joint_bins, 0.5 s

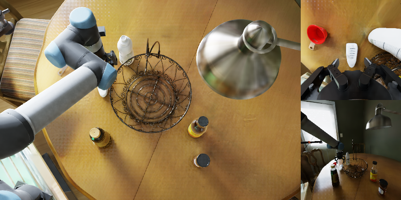R joints -193 -63 101 -118 -102 -39, 560 -38 74, -22 -16 -96, 46 -89 4, 85. Camera 255 -371 1282, 22 9 -97, 39 -92 0

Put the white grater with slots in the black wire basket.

126 137 132 115 130 127 212
